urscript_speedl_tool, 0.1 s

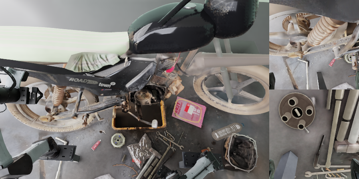R 240 1156 5, 3 99 10, -80 -3 59, 94. L -442 619 311, 3 88 48, 100 -1 -6, 98. Camera 1325, 2 88 48, 100 -2 0

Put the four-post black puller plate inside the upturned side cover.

speedl(in_tool([0.010, -0.066, 0.129, 0.04, 0.06, -0.36]), a=5) # right
rq_move(13) # right
speedl(in_tool([0.000, 0.000, 0.000, 0.00, 0.00, 0.00]), a=5) # left
rq_move(0) # left
